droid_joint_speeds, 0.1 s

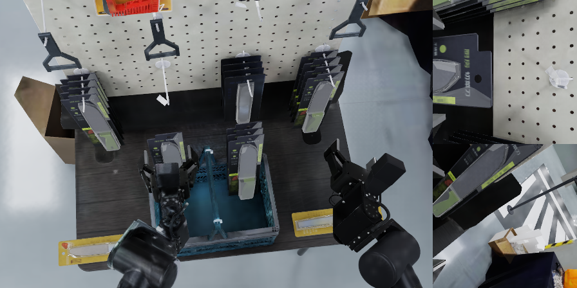R joints 6 -24 8 -119 -61 21 -53, 507 -285 294, 85 -25 -46, -43 -84 -33, 90. L joints -9 17 -31 -103 30 24 38, 562 124 268, 95 2 -31, 3 -100 1, 91. Camera 137 57 1412, 35 -4 -94, -10 -99 0

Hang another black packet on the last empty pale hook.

[0.00, 0.00, 0.00, 0.00, 0.00, 0.00, 0.00, 0.15, -0.14, 0.11, -0.15, 0.14, 0.16, -0.12, 0.07, 0.16]
